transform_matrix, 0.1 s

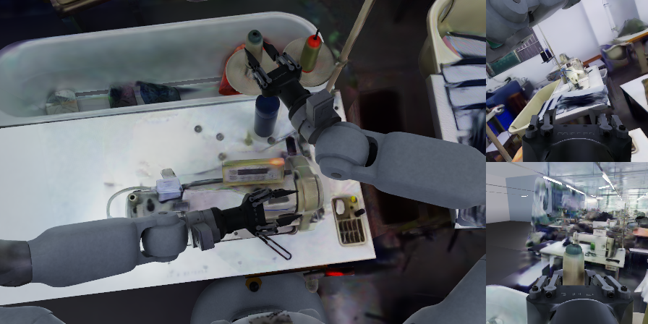R 625 -42 441, 90 41 -17, 42 -91 0, 35. L 309 -100 297, 14 -98 -17, -91 -5 -42, 54. Camera 179 35 1170, 27 -3 -96, -12 -99 0
right matrix: 0.154 0.416 0.896 0.625 0.072 -0.910 0.409 -0.042 0.985 0.001 -0.170 0.441; gripper: 0.035
left matrix: -0.400 -0.906 0.139 0.309 -0.215 -0.055 -0.975 -0.100 0.891 -0.420 -0.173 0.297; gripper: 0.054

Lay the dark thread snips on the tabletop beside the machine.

right matrix: 0.162 0.419 0.894 0.624 0.074 -0.908 0.412 -0.040 0.984 -0.001 -0.178 0.412; gripper: 0.000
left matrix: -0.415 -0.904 0.099 0.288 -0.258 0.013 -0.966 -0.097 0.873 -0.426 -0.238 0.279; gripper: 0.055
